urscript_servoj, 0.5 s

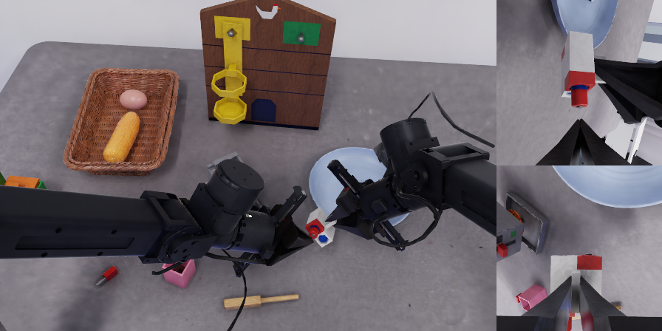R joints 17 88 59 -36 -29 53, 303 -116 100, 17 56 -81, -44 -69 -58, 6. L joints -52 94 51 7 15 -83, 251 -74 118, 28 -78 -56, 28 -49 82, 0. Camera -131 -16 743, 64 5 -77, 9 -100 0
servoj([0.2991, 1.5311, 1.0276, -0.6349, -0.5069, 0.9286]) # right
rq_move(238) # right
servoj([-0.9107, 1.6375, 0.8981, 0.1197, 0.2650, -1.4485]) # left
rq_move(255) # left

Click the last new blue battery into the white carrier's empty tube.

rq_move(255) # right
servoj([-0.8982, 1.6674, 0.9200, 0.1256, 0.2763, -1.4404]) # left
